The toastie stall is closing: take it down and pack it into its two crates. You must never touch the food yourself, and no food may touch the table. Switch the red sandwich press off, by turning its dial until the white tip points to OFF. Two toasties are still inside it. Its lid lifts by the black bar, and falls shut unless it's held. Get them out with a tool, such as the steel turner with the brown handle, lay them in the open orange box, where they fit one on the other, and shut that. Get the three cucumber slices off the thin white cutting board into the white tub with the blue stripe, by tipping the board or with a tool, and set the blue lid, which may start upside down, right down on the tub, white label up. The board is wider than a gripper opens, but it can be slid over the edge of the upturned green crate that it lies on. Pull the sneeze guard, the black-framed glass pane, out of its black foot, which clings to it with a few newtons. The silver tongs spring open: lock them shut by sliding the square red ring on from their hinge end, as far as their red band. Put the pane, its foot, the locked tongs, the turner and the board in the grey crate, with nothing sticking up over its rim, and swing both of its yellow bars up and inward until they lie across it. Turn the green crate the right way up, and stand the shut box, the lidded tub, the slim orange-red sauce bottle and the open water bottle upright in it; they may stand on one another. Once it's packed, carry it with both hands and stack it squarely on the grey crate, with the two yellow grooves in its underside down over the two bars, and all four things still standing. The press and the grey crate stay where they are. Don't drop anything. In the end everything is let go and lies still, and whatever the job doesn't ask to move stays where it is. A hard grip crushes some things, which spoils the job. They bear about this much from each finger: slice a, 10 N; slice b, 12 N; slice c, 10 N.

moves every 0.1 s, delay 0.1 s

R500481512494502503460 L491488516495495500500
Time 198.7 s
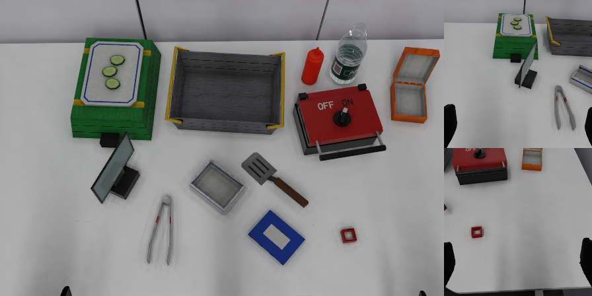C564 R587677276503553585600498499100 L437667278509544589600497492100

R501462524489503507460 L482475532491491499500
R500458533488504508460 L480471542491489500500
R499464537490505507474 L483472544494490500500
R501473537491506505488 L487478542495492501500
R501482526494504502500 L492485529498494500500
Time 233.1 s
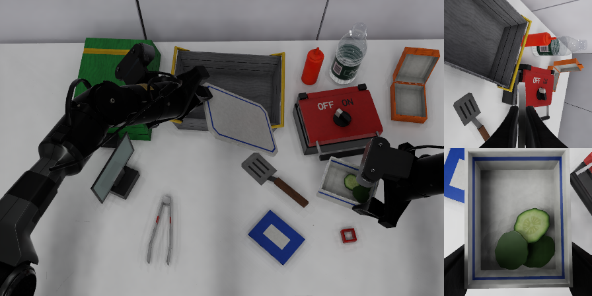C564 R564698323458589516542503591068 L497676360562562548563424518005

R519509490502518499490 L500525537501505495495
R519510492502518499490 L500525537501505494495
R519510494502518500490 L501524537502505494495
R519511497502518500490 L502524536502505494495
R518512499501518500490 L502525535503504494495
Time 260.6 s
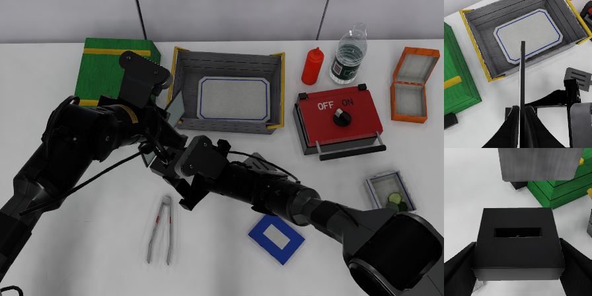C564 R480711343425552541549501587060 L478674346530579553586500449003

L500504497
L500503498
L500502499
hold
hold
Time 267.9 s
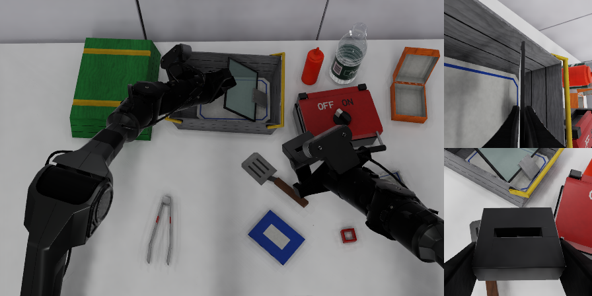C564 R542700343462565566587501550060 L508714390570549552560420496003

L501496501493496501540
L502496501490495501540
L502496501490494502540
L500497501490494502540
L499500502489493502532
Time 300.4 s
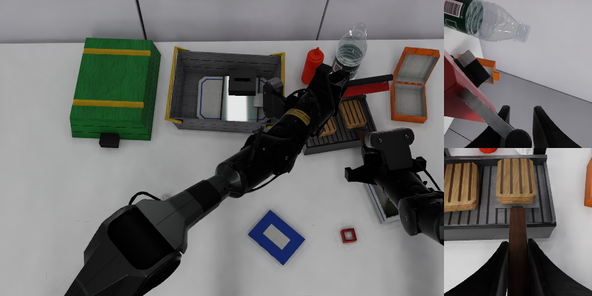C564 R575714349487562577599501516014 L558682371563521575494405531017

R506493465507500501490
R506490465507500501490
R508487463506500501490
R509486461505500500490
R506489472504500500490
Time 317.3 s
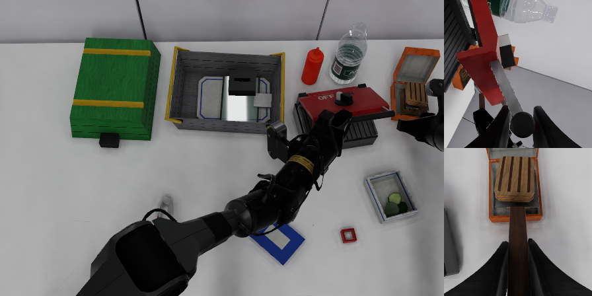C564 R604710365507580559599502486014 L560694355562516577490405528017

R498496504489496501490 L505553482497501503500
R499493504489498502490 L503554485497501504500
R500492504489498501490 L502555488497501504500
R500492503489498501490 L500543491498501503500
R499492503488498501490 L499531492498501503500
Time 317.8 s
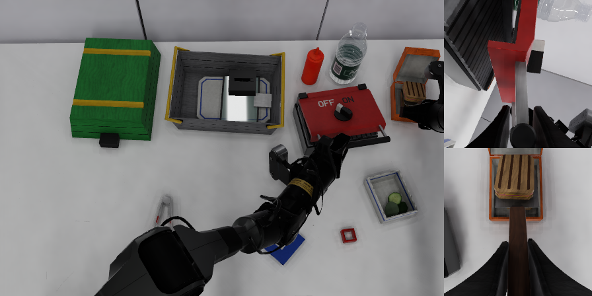C564 R604708368505588547599501488014 L561708351562517576491405529017

R499493501488498501490 L499521494498501503500
R499493499488498502490 L499517495498501503500
R497496491492498501490 L499517494498501503500
R496498483495498501490 L499517494498501503500
R496499479 L500516495498501503500
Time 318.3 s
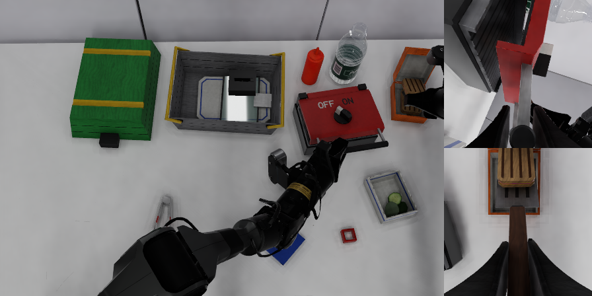C564 R605706368503593535599500489014 L561710351562517576491405529017

R496497477 L500513496498500502500
R495494476501499500490 L501507497
R495492475504499500490 L501503498
R495489473508500500490
R495489473511500500490
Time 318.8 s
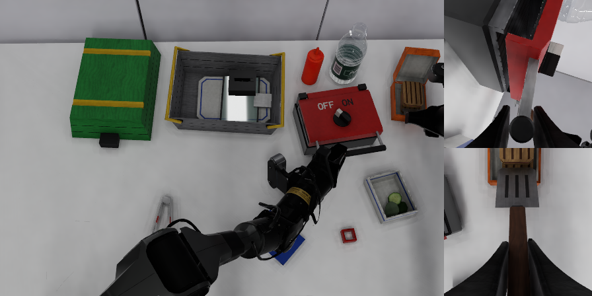C564 R603704356503593535599500489014 L561713349563519575493405530017

R495490477511500500490
R495492481511500500490
R496493485510500499490
R496494487509500499490
R497494490508500499490
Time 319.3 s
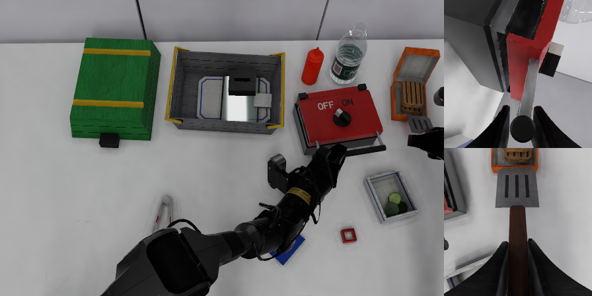C564 R602702348504588547599501489014 L561713349562519576493405530017

R497495491507500500490
R497495492507500500490
R497496492507500500490
R497496492507500500490
R498496494505500499490
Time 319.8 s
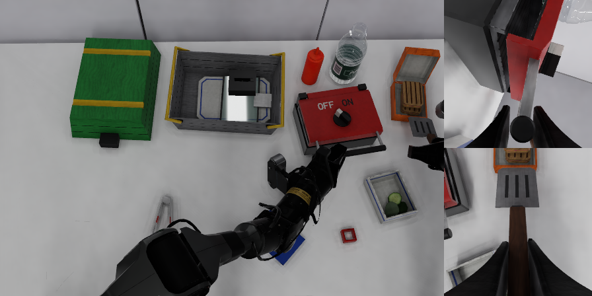C564 R601700344505584554599501488014 L561713349562519576493405530017

R498497497504500499490
R498497499
R498498499
R498498500
R498498500
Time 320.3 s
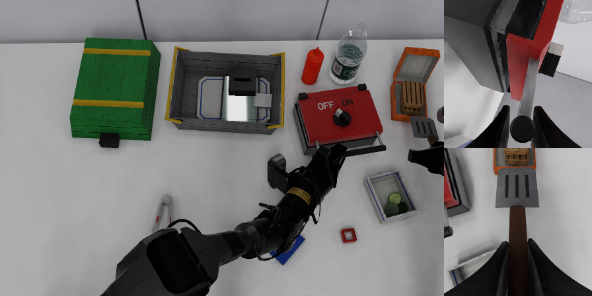C564 R601700343506583556599501487014 L561713349562519576493405530017

R498498500
hold
hold
hold
hold
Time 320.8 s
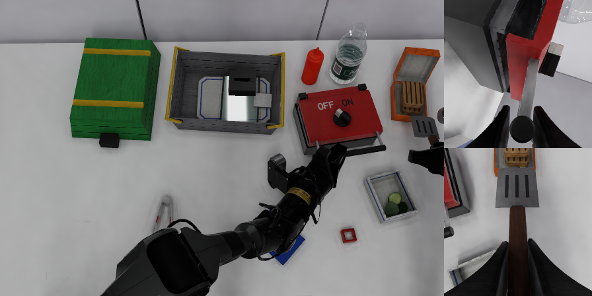C564 R601700343506582557599501488014 L561713349562519576493405530017

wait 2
R487496506500494501490 L500500500500500500519
R473491512501489501490 L500500500500500500519
R463488517502485501490 L500500500500500500509
R473492512501489502490
R472495511500489502490 L493498493
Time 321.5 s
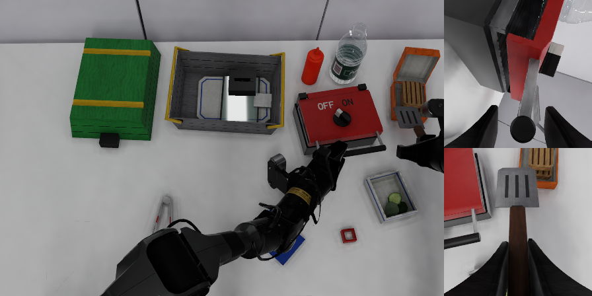C564 R592695348498580560600501501014 L561713349562519576493405530035

R468497513499487502490 L487497485500501501500
R462496516500485502490 L482495480
R459496518500483502490 L479492478501502503500
R458498518500483502490 L476491479503503507500
R458500517500483502490 L475493480503503509500
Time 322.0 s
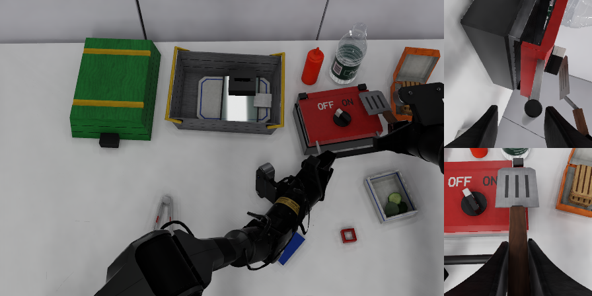C564 R578693355485578560598503521014 L553714343561525575499405532035

R458502517500483502490 L474495482504504512500
R457503517500483502490 L473496484504505514500
R458504517501483502490 L474497485504505515500
R457505516501483502490 L473499486504505515500
R457506517501483502490 L471501487503505516500
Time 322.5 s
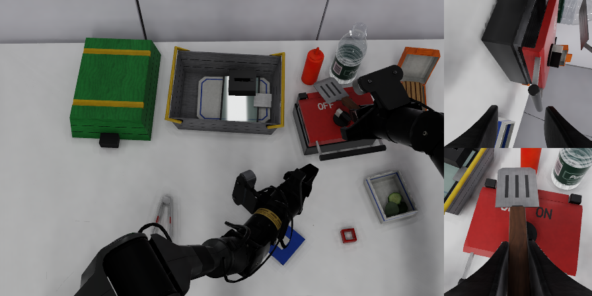C564 R561693362470576558590503543014 L543713336561533572519406528035

R458506516500483502490 L470502488503505516500
R458507516500483502490 L470503488503504516500
R457508516500482502490 L470503487503504516500
R457508516501482502490 L470503488503504516500
R457509515501482503490 L469503488502504516500
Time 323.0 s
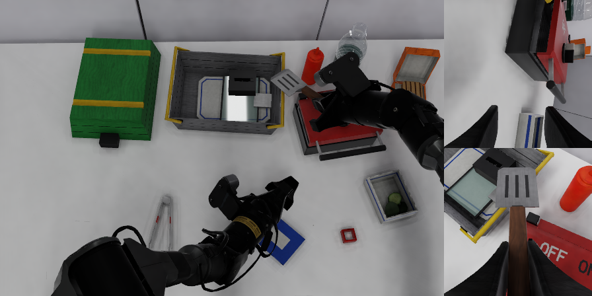C564 R545696370457574551578502563014 L532714330557543570541411521035

R457511515501482503490 L468503489502503516500
R457512515500482503490 L467504488502503516500
R457514514500483502490 L468504488502503516500
R457515513500483502490 L468504488501503516500
R457517512501482502490 L468504489501503516500
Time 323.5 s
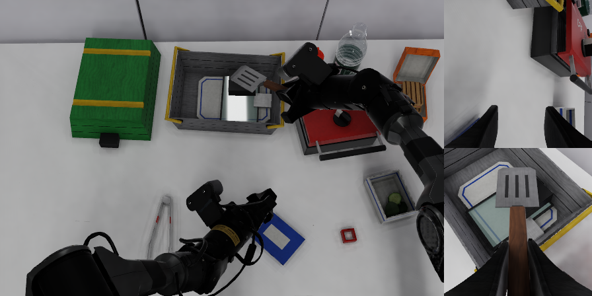C564 R528701378445572542562501579014 L521715325551553568561422515035

R469512507500487502490 L476503492501502511500
R470513507500487503490 L476503492501501511500
R467515509500486503490 L474503491501502512500
R462518512500484503490 L470504489502502514500
R471515507499487502490 L476504491501502511500
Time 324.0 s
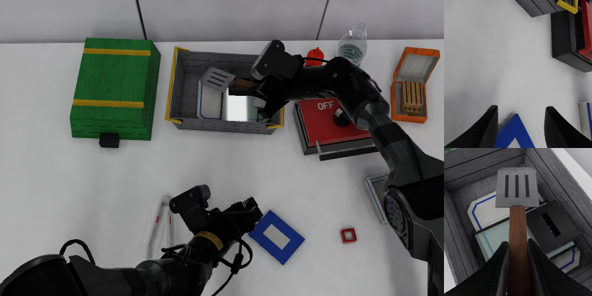C564 R515708385437570534547499588014 L511715321544560567574434511035

R482509499498492502490 L471505488501502514500
R493503496498495501490 L464505485502503518500
R497500496499497501490 L470504487501503514500
R498499498 L469505485501503516500
R499500497 L466505483502505518500
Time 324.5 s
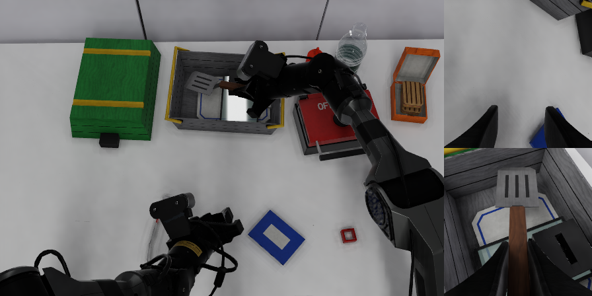C564 R511710384434569530541500591014 L500716317534565568586449506035

R499500497 L472504486502504515500
R499500498 L469505485501503516500
L465504483502504518500
L471503487502503515500
L470503488502503515500
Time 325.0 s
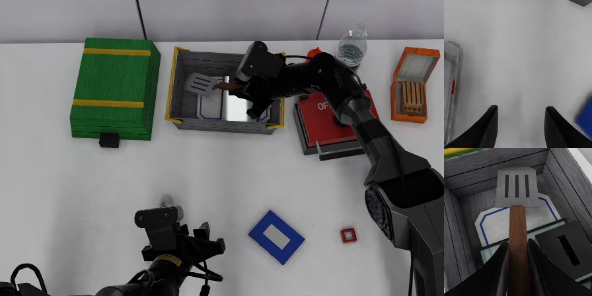C564 R510710384433569528540501592014 L488718311522571567596471499035

L471502489503503514500
L471502488503503515500
L478502492502501510500
L481501494502501509500
L482500494502501508500
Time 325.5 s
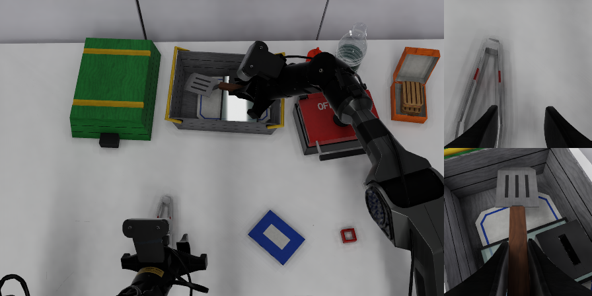C564 R510710384433569528540501592014 L480719307514572568599486494035

L482500494502501508500
L483501495502500507500
L485501496502500506500
L486501496502500505500
L486500496502500505500
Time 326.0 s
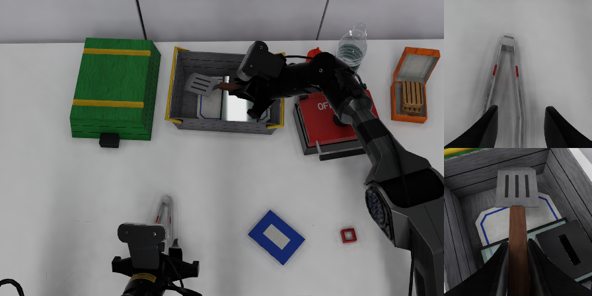C564 R510710384433569528540501592014 L475719305510572569600495492035

L486500495502500505500
L488500497501500504500
L490500498501500503500
L493499499
L493500499
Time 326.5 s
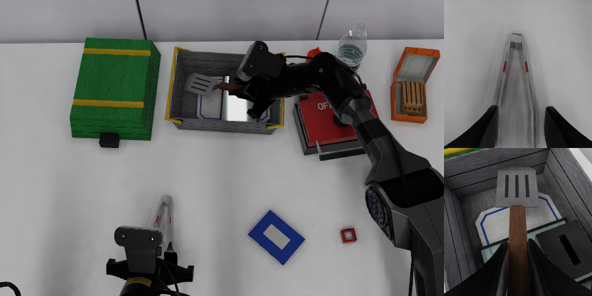C564 R510710384433569528540501592014 L473719304508572569600499490035

L494500499
L494500500
L495499500
L497499500
hold
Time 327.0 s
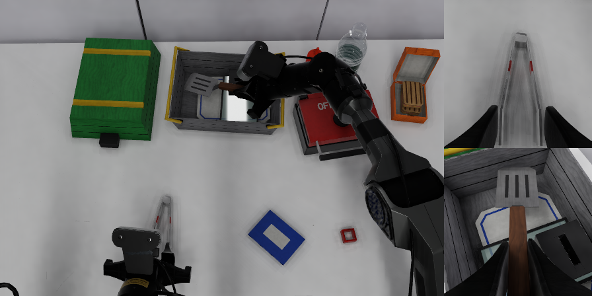C564 R510710384433569528540501592014 L472719304507572570600500490035

hold
hold
hold
R500512500 L500500500500500500536
R499524500 L500500500500500500536
R500527501 L501510506500500500522
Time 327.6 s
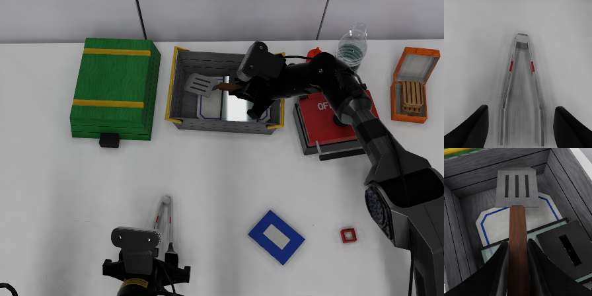C564 R510712384433569527539502592014 L472719304507571570600500491067

R501526501 L502517510
R501516501 L502517510
R501508502 L503515510
R501503502 L503514510
R501502502 L503514510
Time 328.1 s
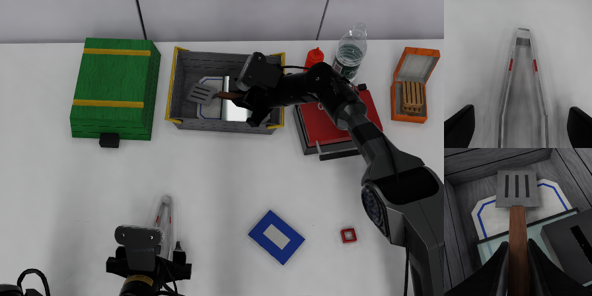C564 R510718383433569527539502592014 L472725307506572569600501491071

R501503502 L504509508
R501503501 L505507508
R501503501 L504506508
R501502500 L504507508
L504508508
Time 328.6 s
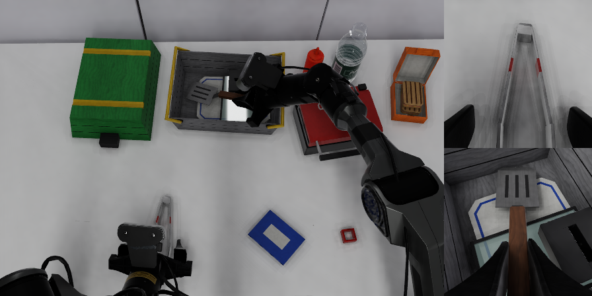C564 R510719384433569528540502592014 L472728309506572569600501491071

L504508508
L504506507
L504504506
L503502505
L503501504
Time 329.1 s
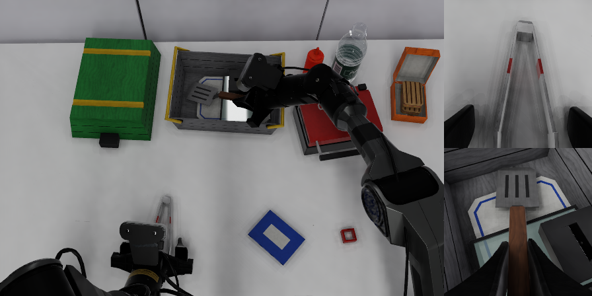C564 R510719384433569528540502592014 L472731310506572569600501491071

L503501504
L503501503
L503501503
L502500503
L501500502
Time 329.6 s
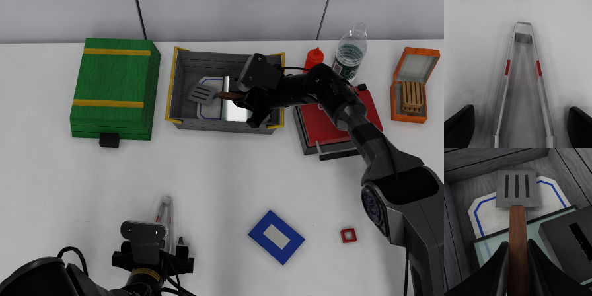C564 R510719384433569528540502592014 L473731311506572569600500491071

hold
hold
hold
R500499500500500500517 L500500500500500500460
R499499500500500500517 L500500500500500500460
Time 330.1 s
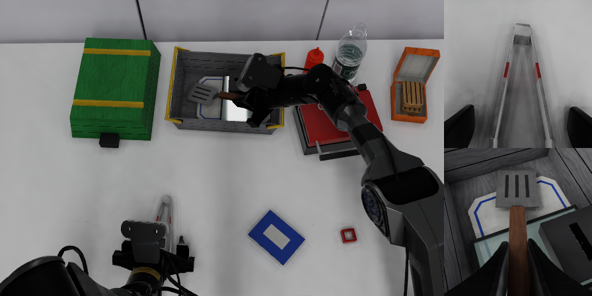C564 R510719384433569528540502592018 L473731311507572569600500491057

R500500500500500500512 L500500500500500500460
L500500500500500500462
L500500500500500500475
L500500500500500500485
L500500500500500500485
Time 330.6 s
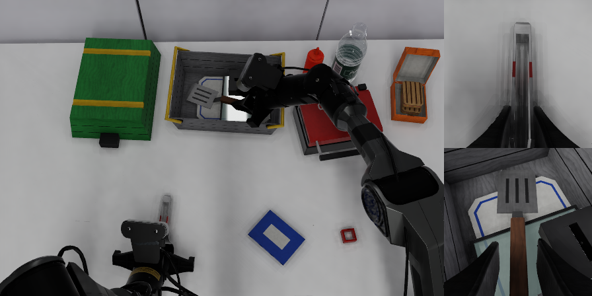C564 R510719384433569528540502592029 L473731311507572569600500491016

L500500500500500500485
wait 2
R504486498
R509473495
R514463491
R517460488498501500500
R516478475494505502500
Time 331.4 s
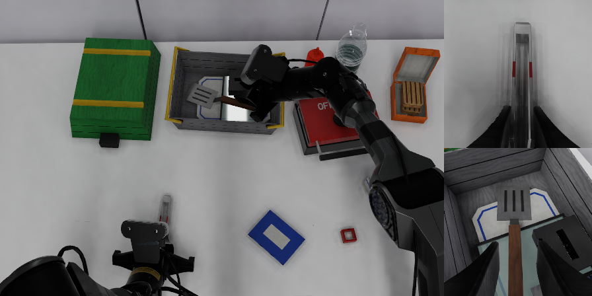C564 R513707383433567530541499591029 L473731311507572569600500491016

R513495463491510504500
R509507462490511504500
R510511466492512503500
R511511466494512502500
R513511463494512502500
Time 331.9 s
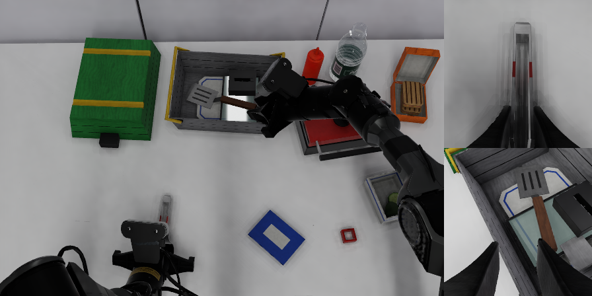C564 R520707368435569532554513583029 L473731311507572569600500491016

R508508475496508501500
R510509475496507500500
R513511472496508499500
R517514465495509498500
R511511475496506498500
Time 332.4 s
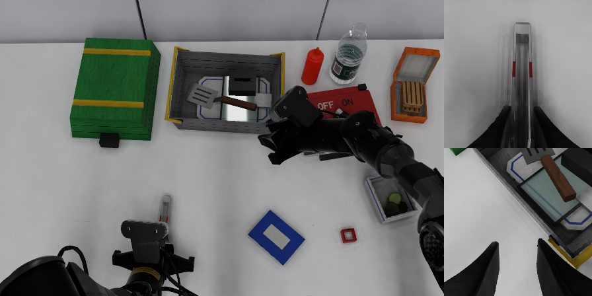C564 R526711355440571536565518573029 L473731311507572569600500491016

R512511475496506497500
R515512472496508497500
R519515466495510496500
R513512475496507497500
R514511475496507496500
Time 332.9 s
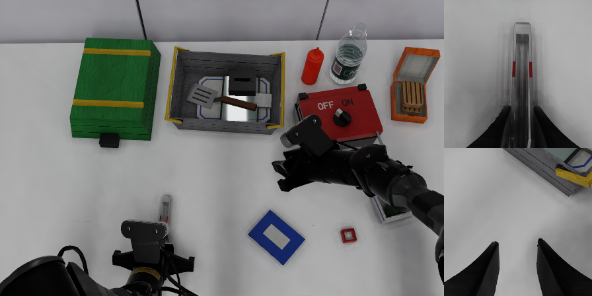C564 R533716344448576539575519564029 L473731311507572569600500491016

R517511472496508495500
R521513466495510495500
R515511475497508496500
R516509475498509496500
R519509472498511495500
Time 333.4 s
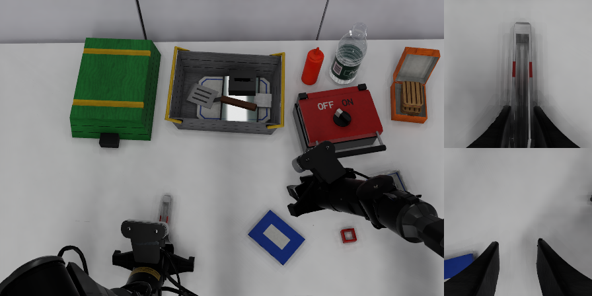C564 R540719333457580541583516554029 L473731311506572569600500491016

R524511467498512493500
R517509477498509495500
R519506477499510495500
R523505474501513495500
R525505472501513495500
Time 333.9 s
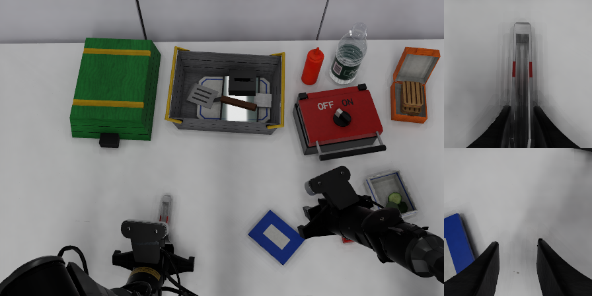C564 R549721322471584547591509541029 L473731311506572569600500491016

R527503474504514496500
R526500477507513497500
R523498481508512498500
R516498487507508499500
R513497490506505499500
